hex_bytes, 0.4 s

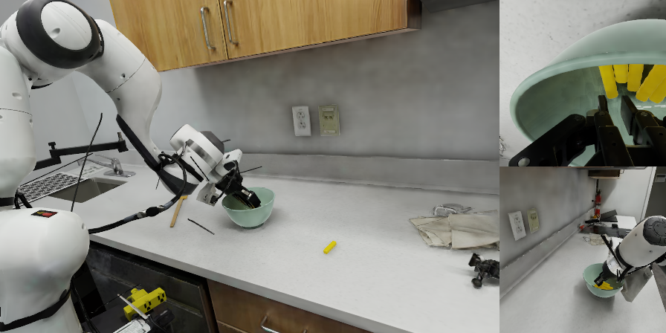R -33 432 855, 56 83 6, -45 24 86, 19. Camera 473, -5 31 95, 99 15 0

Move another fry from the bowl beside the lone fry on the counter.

82B7FD7F4800800800C89
